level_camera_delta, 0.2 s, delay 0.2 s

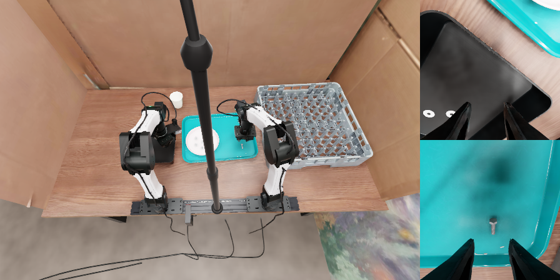R 158 924 514, 0 100 -2, 100 0 3, 33. L -247 907 485, -1 100 -6, 64 -4 -77, 31. Camera 989, -1 87 49, 100 2 0

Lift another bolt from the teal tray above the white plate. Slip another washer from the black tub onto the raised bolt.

R500512501499498499501 L434491500504512499501
